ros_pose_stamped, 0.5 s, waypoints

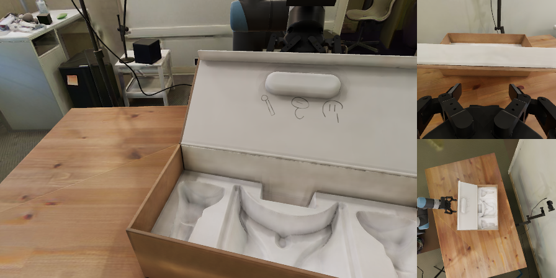R 512 28 197, 77 -23 -60, -29 -96 0, 85. Camera 995 -155 411, -81 -1 -59, 2 100 -5
pose: {position: {x: 0.5119, y: 0.0278, z: 0.1975}, orientation: {x: 0.885, y: -0.128, z: 0.442, w: 0.066}}
gripper: {position: 0.0850}

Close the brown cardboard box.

pose: {position: {x: 0.5506, y: 0.0199, z: 0.2009}, orientation: {x: 0.846, y: -0.124, z: 0.513, w: 0.074}}
